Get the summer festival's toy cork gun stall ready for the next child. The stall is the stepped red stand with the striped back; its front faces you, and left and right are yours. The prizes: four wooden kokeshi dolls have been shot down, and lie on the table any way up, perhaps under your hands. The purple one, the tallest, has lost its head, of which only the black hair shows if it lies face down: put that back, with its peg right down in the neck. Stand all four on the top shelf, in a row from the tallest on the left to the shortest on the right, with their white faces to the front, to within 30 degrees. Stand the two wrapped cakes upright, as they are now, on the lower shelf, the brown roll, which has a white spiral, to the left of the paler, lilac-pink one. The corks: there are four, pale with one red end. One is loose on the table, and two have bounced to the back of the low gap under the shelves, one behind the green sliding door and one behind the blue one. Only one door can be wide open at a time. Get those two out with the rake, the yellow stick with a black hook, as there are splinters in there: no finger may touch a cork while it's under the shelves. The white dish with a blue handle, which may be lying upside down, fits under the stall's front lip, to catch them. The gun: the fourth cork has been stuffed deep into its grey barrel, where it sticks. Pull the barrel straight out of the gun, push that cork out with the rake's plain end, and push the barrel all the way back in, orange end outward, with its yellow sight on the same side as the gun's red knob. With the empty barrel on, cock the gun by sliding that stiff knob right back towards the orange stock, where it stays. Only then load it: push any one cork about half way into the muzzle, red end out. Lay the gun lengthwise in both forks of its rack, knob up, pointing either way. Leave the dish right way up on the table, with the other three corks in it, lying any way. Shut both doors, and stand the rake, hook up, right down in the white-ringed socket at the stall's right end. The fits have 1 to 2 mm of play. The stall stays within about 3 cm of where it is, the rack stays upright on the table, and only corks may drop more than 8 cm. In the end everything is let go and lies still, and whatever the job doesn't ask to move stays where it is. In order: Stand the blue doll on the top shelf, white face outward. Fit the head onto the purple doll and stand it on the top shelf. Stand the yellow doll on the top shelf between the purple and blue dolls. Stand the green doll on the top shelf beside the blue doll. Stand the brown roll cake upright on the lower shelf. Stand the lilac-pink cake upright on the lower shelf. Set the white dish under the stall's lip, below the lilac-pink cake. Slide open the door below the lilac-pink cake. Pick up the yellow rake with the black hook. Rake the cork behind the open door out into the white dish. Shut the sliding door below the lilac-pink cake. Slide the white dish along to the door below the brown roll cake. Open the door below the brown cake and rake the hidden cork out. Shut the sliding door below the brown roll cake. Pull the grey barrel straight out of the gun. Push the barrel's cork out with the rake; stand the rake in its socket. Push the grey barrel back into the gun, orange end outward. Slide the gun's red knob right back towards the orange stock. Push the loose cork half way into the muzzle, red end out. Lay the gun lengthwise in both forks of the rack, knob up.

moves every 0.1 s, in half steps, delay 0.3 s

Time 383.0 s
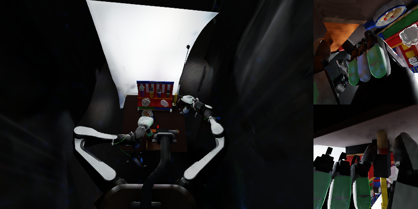C558 R546775413414543473530500405027 L494766365565576495505502600020

R541506510499510488489
R541506510501510488489
R541506510501508490490
R541506508499508490490
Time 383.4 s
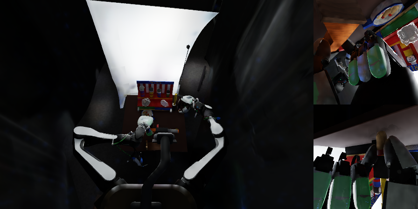C558 R546775414414542473530500405013 L493765366565576496504501600020

R541504510501508490490
R541504510501508488490
R541506510499508488490
R541504510499508490490
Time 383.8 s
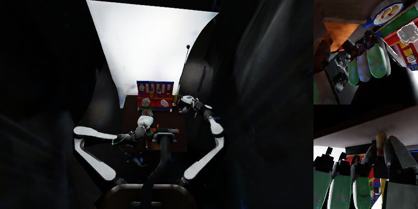C558 R546775414414543473530500405013 L493765366565576497505501600020

R543506509501508490490
R543506509501508490490
R541506510501510490490
R541506510501510488490
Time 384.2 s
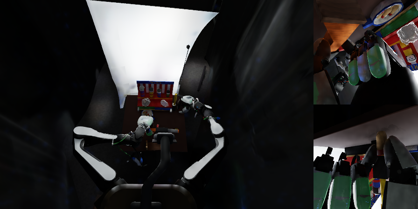C558 R546775413414543473530500405013 L493765366565576497505501600020

R541506508499508490490
R541506508499508490490
R541506510501508488490
R541504510501508488490
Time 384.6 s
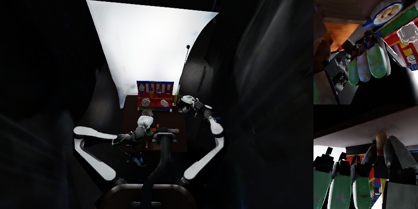C558 R546775414414543473530501405013 L493765366565576497505501600020

R541504510501508490490
R543506507499508490490
R543506509499508490490
R541506510501508488490
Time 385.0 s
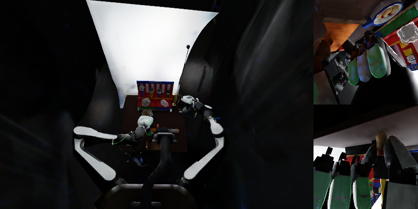C558 R546775414414543473530501405013 L493765366565576497505501600020

R541506510501510488490
R541504510501510490490
R541506508499508490490
R541506508499508490490
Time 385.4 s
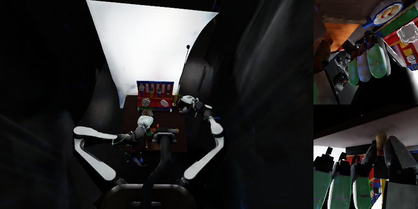C558 R546775414414543473530500405013 L493765366565576497505501600020

R541506510501508488490
R543504511501508488490
R543504509501508490490
R543506509501508490490
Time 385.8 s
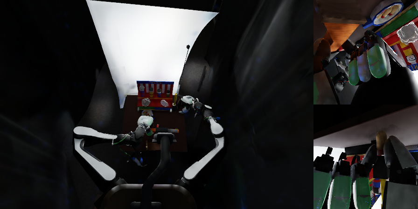C558 R546775413413542473530500405013 L493765366565576497505501600020

R542482503501508488490
R542456497499510488490
R544454471500508492490
R559462452504510492490
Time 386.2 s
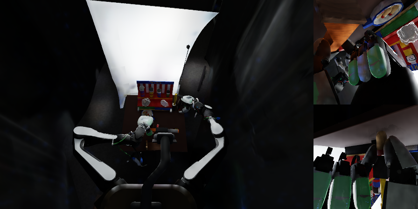C558 R546775413414543473530500405013 L493765366565576497505501600020

R567476448499512490490
R559470444494512500490
R549460447492510508490
R546470463494510504490
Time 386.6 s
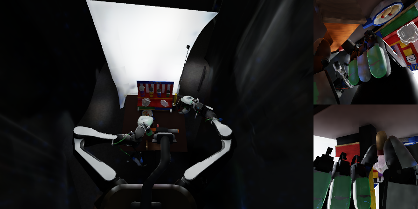C558 R545768406414542472531501405013 L493765366565576497505501600020

R542468469492508506490 L502498504500500496490
R534458464489508515490 L502496506502498492490
R532468474494508508490 L500498506502498494490
R531464480496508508490 L498498508501496488490
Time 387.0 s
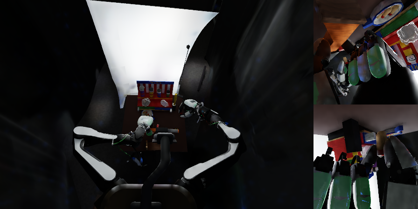C558 R546761396409530471530500405013 L494764366565576497504501600020

R523452477493508512490 L503492512503492478490
R523460483494506508490 L497494512503494484490
R521458491498506508490 L495496512503492484490
R514448495501506514490 L499494514503490478490
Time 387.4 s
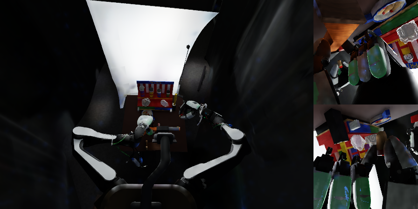C558 R544752389405513470530499405013 L496763367573569499502499600020

R514452497501506512490 L499496512503492482490
R510450501503506512490 L497496514503492482490
R506444504505504514490 L501492516505490478490
R506448506505504512490 L499496516503492482490
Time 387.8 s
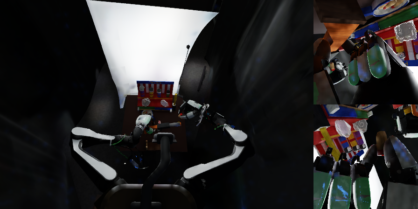C558 R541742385405498469531501405013 L497760370583556504496497600020

R504450506505504514490 L499496516503492480490
R502450506505504514490 L501494514503492478490
R502454506505504512490 L501496514505492482490
R506464508503504510490 L501498512503492484490
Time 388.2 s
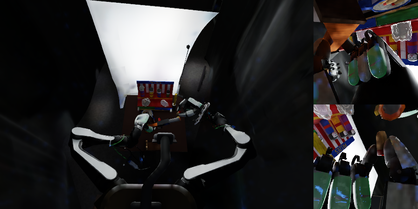C558 R538730383407484467532508406013 L498758372590542511490496599020

R511474509502504506490 L503500510501494486490
R511484509502504502490 L504500506501496488490
R511490511500504500490 L504500504501496490490
R513494511500506500490 L502500504502496494490
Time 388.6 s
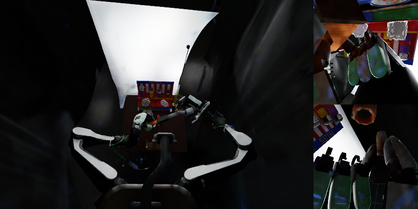C558 R534720382411472464533515407013 L497756376594528517484496599020

R515496511502506498490 L502502504502498494490
R517504513500508494490
R515504513500508494490 L500504502500498498490
R513502511500506496490 L502500504500496496490
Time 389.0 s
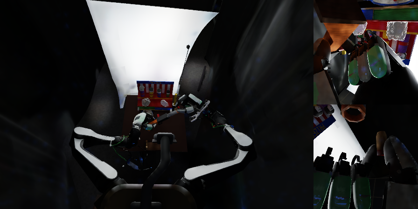C558 R533715382414467462534519408013 L498755376596522519481496598020

R513498511500506496490 L502498504500496492490
R515502513498506496490 L502500502500498494490
R517508513498508494490
R517512513499508490490
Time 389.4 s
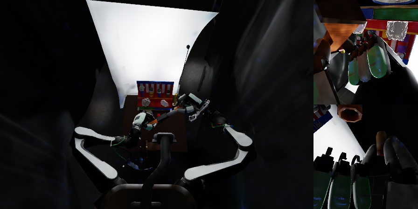C558 R533713382415464461534521408013 L498754377596518521480496598020

R517512513499508490490
R519514515497508490490
R519514515497508490490
R519514513499508490490
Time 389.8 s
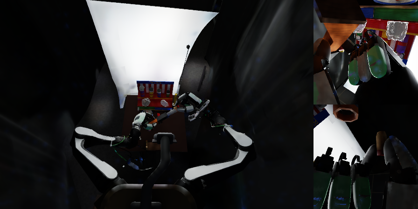C558 R532711382416463460534522408013 L499754377596517521479497598020

R519512513500508492490
R519514513497508490490
R517514515497508490490
R519514515497510490490
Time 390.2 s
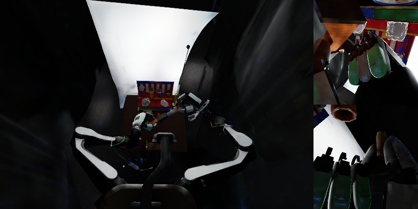C558 R532711381417463460534522409013 L499755377596517521479497598020

R519514515497510490490
R519514513499508490490
R519512513499508490490
R519514515497508490490
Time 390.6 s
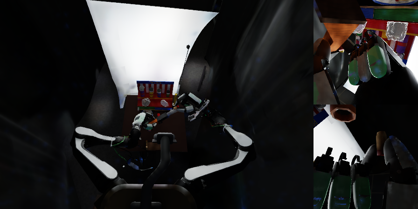C558 R532711381417463460534522409013 L499755377596517521479497598020

R519514515497508490490
R519514513499508490490
R519512513499508490490
R519514515497508490490
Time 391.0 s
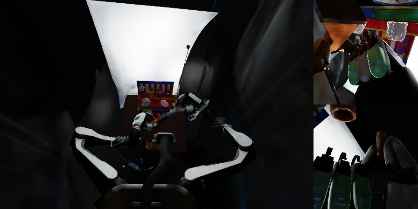C558 R532711381417462460534522409013 L499755377596517521479497598020

R519514515498510492490
R521514515500510492490
R519512513497508490490
R519514513497508490490
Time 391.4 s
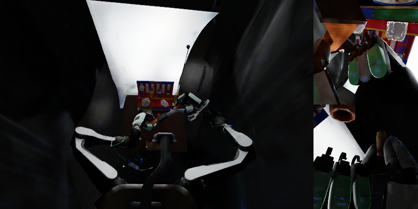C558 R532711381417463460534522409013 L499755377596517521479497598020

R519514515499508490490
R519512515499508490490
R519514513497508490490
R519514515497510490490
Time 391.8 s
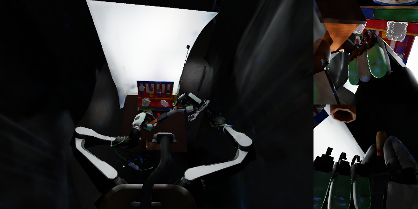C558 R532711381417462460534522409013 L499755377596517521479497598020

R519514515497510490490
R525516517497508490490
R529520518497508490490
R542528526498508492490
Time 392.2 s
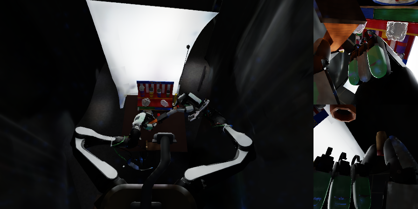C558 R532711381417462459534522409013 L499755377596517521479497598020

R550534529496508492490
R540530528495508490490
R534532524495508490490
R534532524498508492490
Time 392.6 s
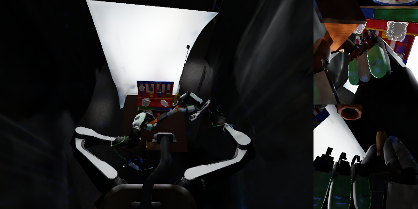C558 R534712382417461460534522409013 L499755377596517521479497598020

R531534522497506490490
R525528521495506490490
R523524519497508490490
R523524519497508490490
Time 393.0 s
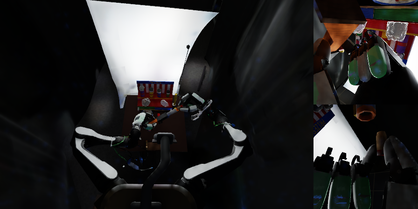C558 R539716385417460460534520408013 L499755377596517521479497598020

R525526519497508490490
R525526519498508492490
R525526519498506492490
R521522517497506490490
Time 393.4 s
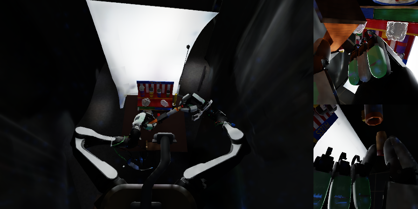C558 R540718386417460460535519408013 L499755377596517521479497598020

R519518517497508490490
R517512515497508490490
R517512513499508490490
R519510513499508490490
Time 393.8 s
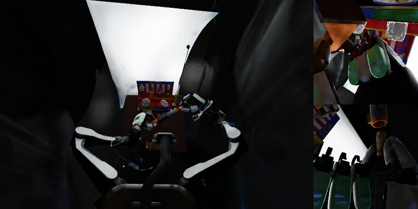C558 R541721387418459460535519408013 L499755377596517521479497598020

R519510513499508490490
R519510513499508490490
R519510513497508490490
R519510513497508490490
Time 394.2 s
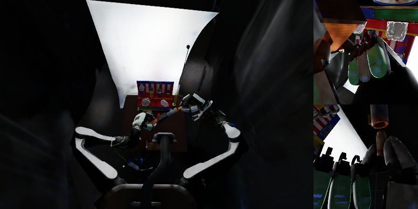C558 R541721387418459461535519408013 L499755377596517521479497598020

R519510513499508490490
R519510513499508490490
R519512515499508490490
R519512515499508490490
R517510513499508490490
R517510513497508490490
R519510513497508490490
R519510513499508490490
R519510513499508490490
R519510515499508490490
R519510515499508490490
R519510513499508490490
R517510513497508490490
R519510513497508490490
R519510513499508488490
R519510513499508490490
R519510515499508490490
R519512513499508490490
R519510513499508490490
R517510513497508490490
R517512513499508488490
R515512513499506488490
R513514513499506490490
R511516515499508490490
R509518513499508490490
R507518512499506490490
R505520512497506490490
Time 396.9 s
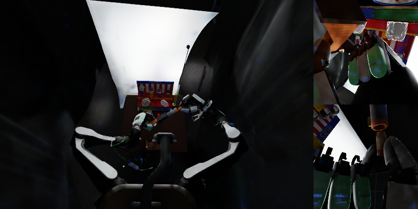C558 R541722387418459460536519408013 L499755377596517521479497598020

R503522512497508490490
R505524512499508490490
R507520510498506492490
R507520510497508490490
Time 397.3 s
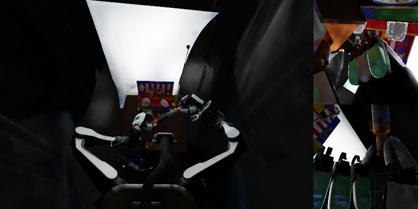C558 R539723387418460460535519409013 L499755377596517521479497598020

R507522512497508490490
R509520511497506490490
R511520509497506490490
R511520509499506488490
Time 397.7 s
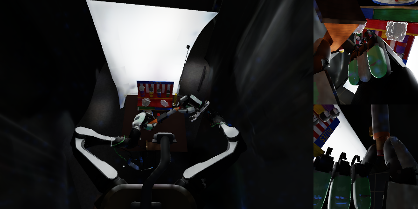C558 R537724387418459460535520408013 L498755377596517522479497598020

R513520509499506488490
R513518509497506488490
R513518509497506488490
R515518509497506488490
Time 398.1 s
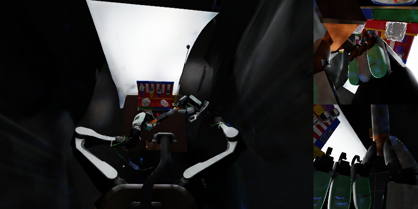C558 R536724387418459460535520408013 L498755378596517522479496598020

R515516511499506490490
R515516511499506490490
R517516511497506488490
R517516511497506488490
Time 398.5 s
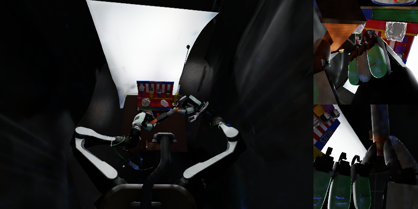C558 R536725387418459460535520408013 L498755378596517522479496598020

R517516511499508488490
R517514511499508488490
R517514511497506490490
R517514511497506490490
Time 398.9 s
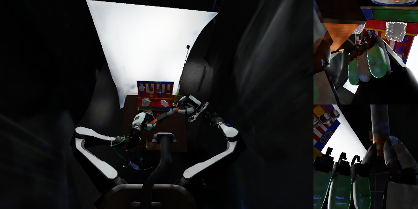C558 R536725387418459460535520408013 L498755378596517522479496598020

R517516511499506488490
R517516511499506488490
R517516511497506488490
R515516511497506488490
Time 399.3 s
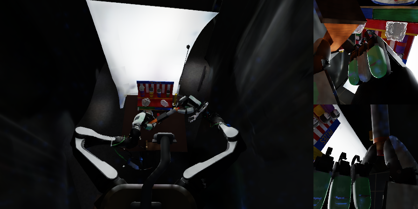C558 R536725387418459460535520408013 L498755378596517522479496598020

R515514511499506490490
R517514513499508490490
R517516513499508488490
R517514511497506488490
R517514511497506488490
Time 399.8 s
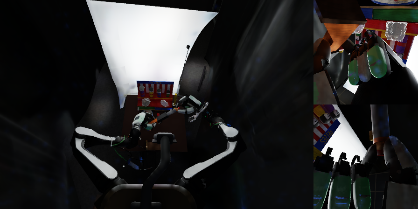C558 R536725387418459460535520408013 L498755378596517522479496598020

R517516511499506488490
R517516511499506488490
R517516511499508488490
R517516511497508488490
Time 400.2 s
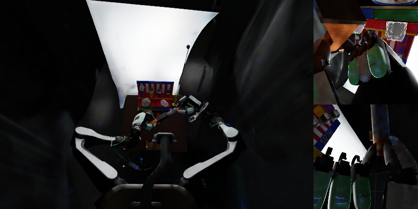C558 R536725387418459460535520408013 L498755378596517522479496598020

R517514511497506490490
R517514511497506490490
R517516513499506488490
R517516513499506488490
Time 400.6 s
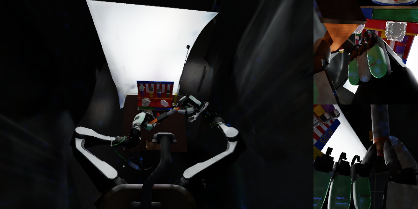C558 R536725387418459460535520408013 L498755378596517522479496598020

R515514511497506490490
R517514511497506490490
R519514513497506488490
R519514513499506488527
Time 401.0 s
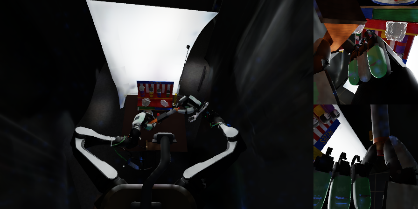C558 R536725387418459460535520408013 L498755378596517522479496598020

R517514513499508488527
R517514513499508490521
R517512513497508490513
R527502514497508490509
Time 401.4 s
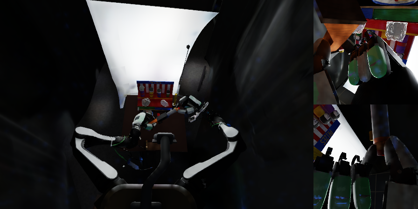C558 R536725387418459460535519408018 L498755378596517522479496598020

R537492516499506490507
R545486517499508488505
R549484521501510488505
R541492520501510488505
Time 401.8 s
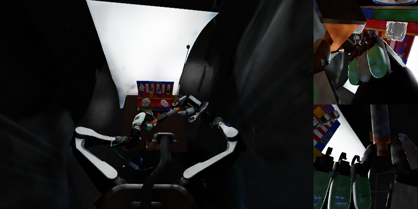C558 R536725386419458460536518408030 L498755378596517522479496598020

R529502518501508488505
R521508515499508490500
R521510515499508490500
R519510513499508490500
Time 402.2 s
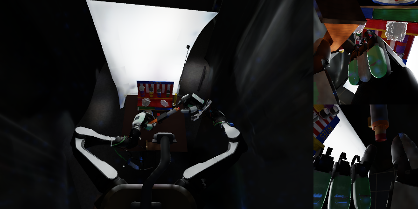C558 R540721387418459460536518408031 L498755378596517522479496598020

R519510513499508490500
R519510513499508490500
R519510513499508490500
R519510513499508490500
R519510513499508490500
R519510515499508490500
R519510515499508490500
R515508509500506492500
R512508507500506494500
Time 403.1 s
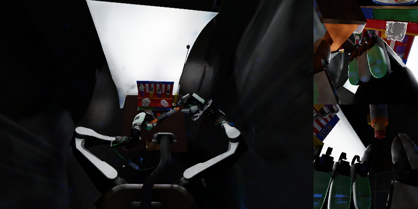C558 R541721387418460460536519409031 L498755378596517522479496598020

R511506509498506494500
R511506509498506494500
R510506507500504494500
R512506507500504494500
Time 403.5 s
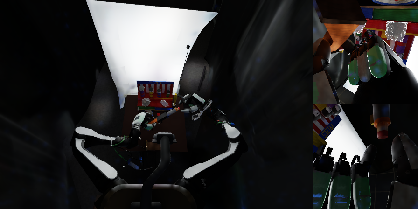C558 R541721388417460460535519408031 L498755378596517522479496598020

R510508507500504494500
R510506507500504494500
R513506509500506494500
R513506509500506494500
R512506507498504492500
R510506507498504492500
R510506507500506494500
R513506509500506494500
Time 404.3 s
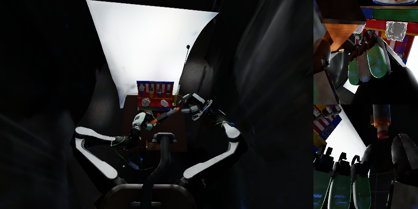C558 R541722388417460461535518408031 L498755378596517522479496598020

R513506509500504494500
R513506509500504494500
R513506509500506494500
R512506507500506494500
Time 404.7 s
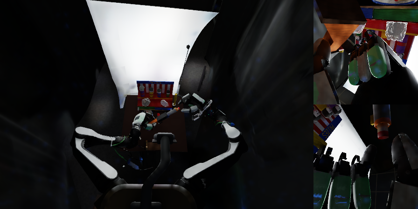C558 R541722388417460461535518408031 L498755378596517522479496598020

R510506507500504494500
R510506507500504494500
R511506509500506494500
R510506507498506494500
